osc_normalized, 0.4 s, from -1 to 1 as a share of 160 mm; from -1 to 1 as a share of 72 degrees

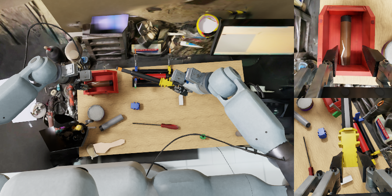R 368 -272 366, 20 49 -85, 92 -38 -1, 23. L 426 68 250, 2 -43 -90, -100 -5 0, 41. Camera 145 -157 1460, 16 -1 -99, -7 -100 0

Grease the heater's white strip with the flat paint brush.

[0.000, 0.000, 0.000, 0.000, 0.000, 0.000, 1.00, -0.158, -0.112, 0.041, 0.061, 0.006, 0.018, 0.00]
